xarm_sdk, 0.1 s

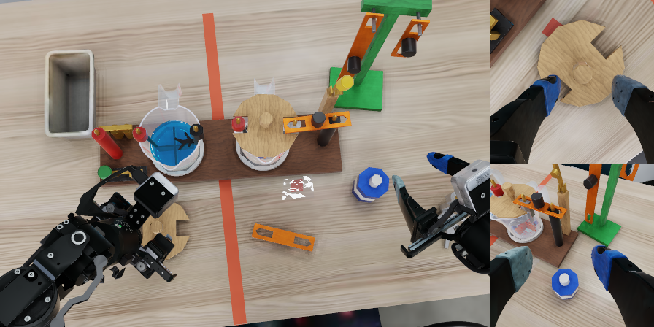R 246 -249 192, 84 37 -40, 40 -92 0, 48. L 243 108 60, 21 -28 -94, -77 -64 2, 43. Camera 132 -15 817, 24 -4 -97, -15 -99 0
right.set_servo_cartesian([246.0, -249.5, 191.9, -180.0, -66.2, 23.6])
right.set_gripper_position(440)
left.set_servo_cartesian([242.8, 108.3, 60.2, 178.9, -20.2, -49.9])
left.set_gripper_position(396)

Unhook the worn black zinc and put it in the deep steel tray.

right.set_servo_cartesian([246.1, -249.5, 191.8, -179.9, -66.2, 23.5])
right.set_gripper_position(457)
left.set_servo_cartesian([247.3, 111.0, 86.8, 179.4, -21.1, -50.1])
left.set_gripper_position(405)
